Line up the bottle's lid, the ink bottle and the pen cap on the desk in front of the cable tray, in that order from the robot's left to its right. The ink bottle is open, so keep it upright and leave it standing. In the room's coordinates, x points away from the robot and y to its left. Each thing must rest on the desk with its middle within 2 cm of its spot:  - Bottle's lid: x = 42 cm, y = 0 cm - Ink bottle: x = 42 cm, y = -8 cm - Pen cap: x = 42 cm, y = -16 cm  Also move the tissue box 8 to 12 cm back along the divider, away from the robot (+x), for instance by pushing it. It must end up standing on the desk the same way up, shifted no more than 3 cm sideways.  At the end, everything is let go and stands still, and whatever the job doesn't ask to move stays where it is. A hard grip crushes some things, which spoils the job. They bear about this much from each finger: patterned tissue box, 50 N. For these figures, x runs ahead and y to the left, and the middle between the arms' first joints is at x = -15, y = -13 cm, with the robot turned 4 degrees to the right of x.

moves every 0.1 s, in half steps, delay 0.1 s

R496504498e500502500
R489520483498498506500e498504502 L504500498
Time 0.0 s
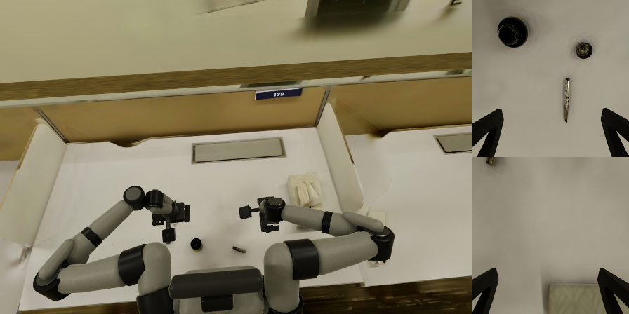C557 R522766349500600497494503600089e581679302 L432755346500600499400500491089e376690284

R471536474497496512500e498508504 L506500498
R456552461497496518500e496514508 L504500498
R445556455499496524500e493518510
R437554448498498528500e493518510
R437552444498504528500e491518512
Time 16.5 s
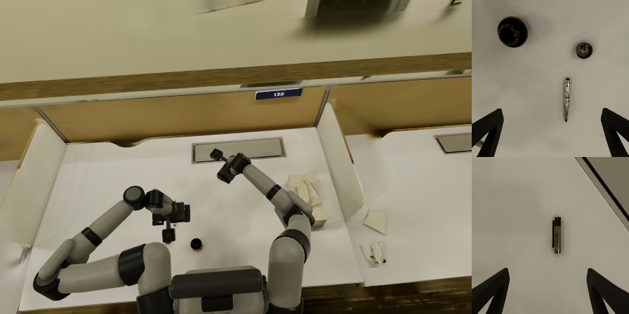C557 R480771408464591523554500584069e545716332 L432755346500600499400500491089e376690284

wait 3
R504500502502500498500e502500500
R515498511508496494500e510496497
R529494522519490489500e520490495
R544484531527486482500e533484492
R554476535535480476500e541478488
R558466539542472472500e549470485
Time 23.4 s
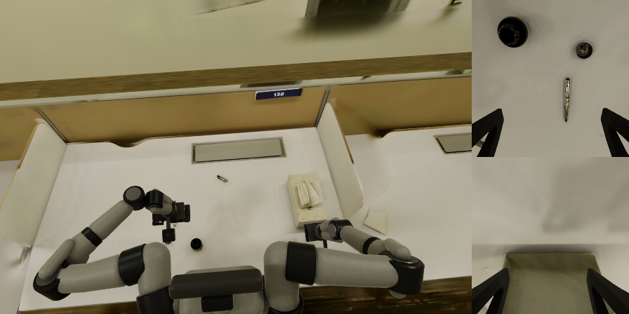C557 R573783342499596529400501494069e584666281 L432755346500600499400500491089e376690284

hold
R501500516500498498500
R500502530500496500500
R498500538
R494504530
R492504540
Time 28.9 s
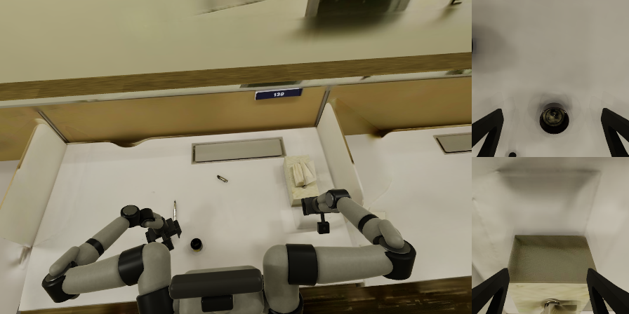C557 R572771365497595530400500491069e584667289 L419789337510597476411498455089e377697284

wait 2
L496512506e502510504
L489532515e507528510
L487538515e509532513
L498522504e506520506
L508506498
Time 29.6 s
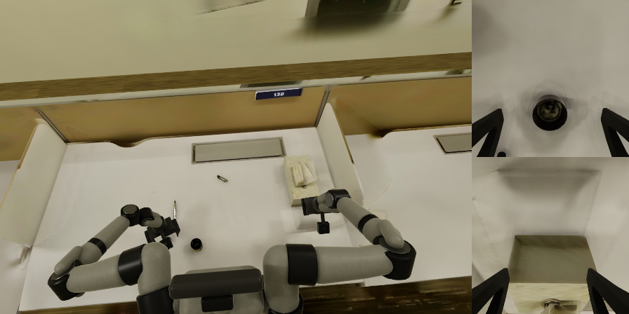C557 R572771365497595530400500491069e584667289 L417794340509597477411498454089e378700286

L504502498
L504502496
L504502496
L504502496
L502502496
hold
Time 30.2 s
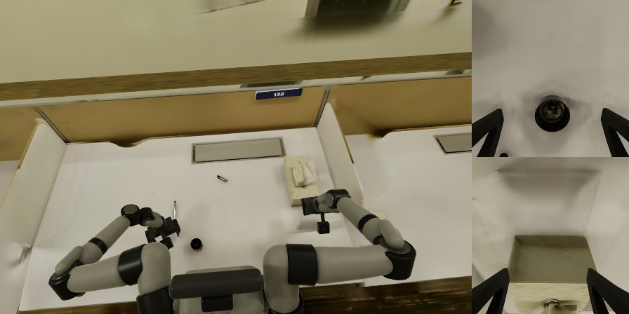C557 R572771365497595530400500491069e584667289 L417794340510597477411498455089e378701286

hold
hold
hold
L500504500500500500482
L500508500500500500482
L502506500500500498460
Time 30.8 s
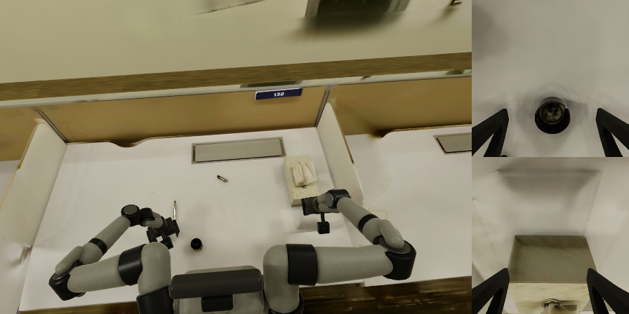C557 R572771365497595530400500491069e584667289 L417795339510597477411498455069e378701286

L500504500500500498460
L498500502500500500466
L500500502500500500487
L500500502500500502494
L498500500500500502494
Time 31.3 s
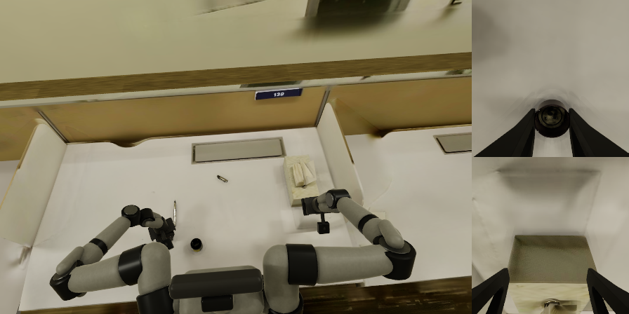C557 R572771365497595530400500491069e584667289 L418795339511597477410499456030e378701286

L498500500500500502494
L498500500500500500504
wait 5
L500478502
L500454502
L503430516
L502420528
L508434535
L512448539
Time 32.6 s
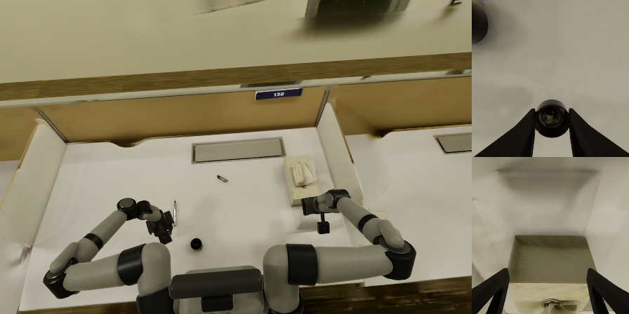C557 R572771365497595530400500491069e584667289 L418781344511597477411499455030e378695287

L511474525
L507490510
hold
hold
hold
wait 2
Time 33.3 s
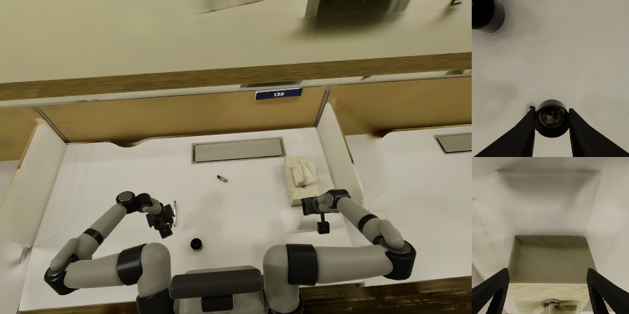C557 R572771365497595530400500491069e584667289 L419778347511597477411499455030e378695289

hold
L502500508500496500500e502502502
L502506532502486500500e505512510
L506510566506472498500e511522523
L511516595508460496500e518534535
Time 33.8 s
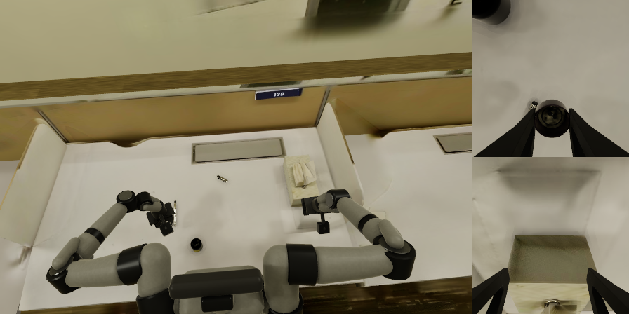C557 R572771365497595530400500491069e584667289 L419780353513597479415500447030e380698292

L517516619510450495500e527540546
L522520634510442493500e537544554
L530518642510440493500e546542563
L532518640508438492500e554540569
L538518630504438492500e562534570
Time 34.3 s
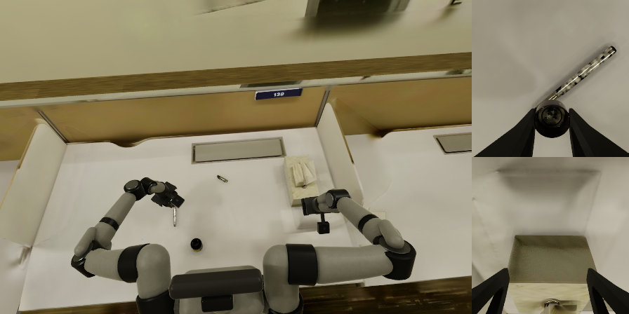C557 R572771365497595530400500491069e584667289 L422786384523597494453506412030e389707304

L539520616500440494500e568526570
L544518601498444496500e572518566
L547516583498450498500e571510560
L546514563496458500500e565504552
L539512544494466502500e558502541
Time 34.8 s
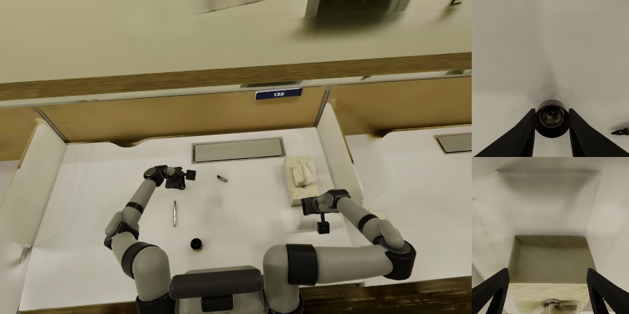C557 R572771365497595530400500491069e584667289 L430792406526596501500501400030e404712319

L530506532496476502500e544498531
L519502521500486502500e527498518
L503498514504494502500e510498507
L495498510
L494498508
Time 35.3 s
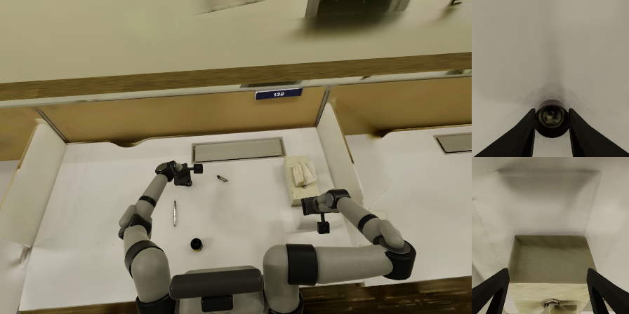C557 R572771365497595530400500491069e584667289 L435793409526597501511498401030e411712324

L494498506
L496498508
L494498508
L496498506
L496498504
hold
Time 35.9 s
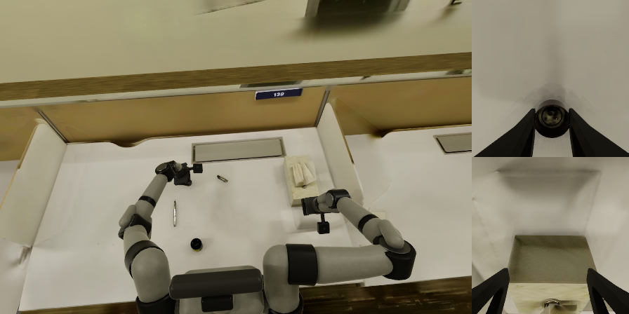C557 R572771365497595530400500491069e584667289 L435793410526597502511499401030e412712324

hold
L498508500
L498514500
L502516498
L508510500
L508508498500500498521
